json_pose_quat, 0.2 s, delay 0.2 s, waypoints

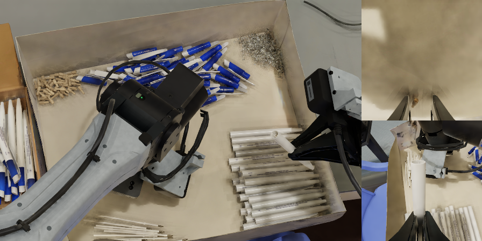R 261 -198 174, 0 85 -53, 96 -16 -25, 8. L 331 32 9, 13 30 -95, -90 43 1, 22. Camera 122 -28 856, 29 -6 -96, -20 -98 0
{"right": {"position": [0.261, -0.198, 0.174], "rotation": [0.388, -0.705, -0.520, -0.287], "gripper": 0.008}, "left": {"position": [0.331, 0.032, 0.009], "rotation": [0.135, -0.525, 0.835, 0.092], "gripper": 0.022}}

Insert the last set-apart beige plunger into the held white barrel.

{"right": {"position": [0.262, -0.198, 0.175], "rotation": [0.392, -0.703, -0.520, -0.286], "gripper": 0.000}, "left": {"position": [0.340, 0.034, 0.021], "rotation": [0.000, -0.531, 0.848, 0.010]}}
